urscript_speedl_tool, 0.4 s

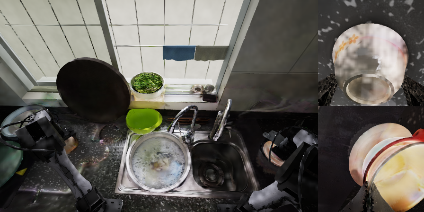R 583 739 335, 26 96 15, 83 -30 48, 5. L -547 799 432, 3 100 -3, 71 0 71, 94. Camera 832, -1 74 67, 100 2 0

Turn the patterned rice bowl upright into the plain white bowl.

speedl(in_tool([-0.006, 0.002, -0.002, -0.01, -0.04, 0.01]), a=5) # right
rq_move(255) # right
speedl(in_tool([0.004, -0.001, 0.000, 0.00, 0.01, 0.00]), a=5) # left
rq_move(0) # left
